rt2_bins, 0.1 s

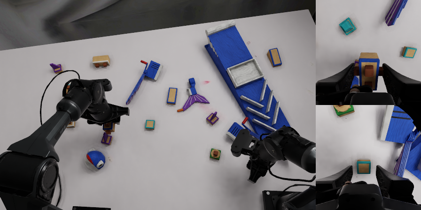R 139 -239 41, 0 1 -100, 79 -61 0, 48. L 308 214 90, 1 -1 -100, -6 -100 1, 54. Camera -4 -1 843, 42 6 -91, -8 -99 -10

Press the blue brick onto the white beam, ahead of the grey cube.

0 128 128 128 128 128 128 133 134 136 129 127 129 130 222
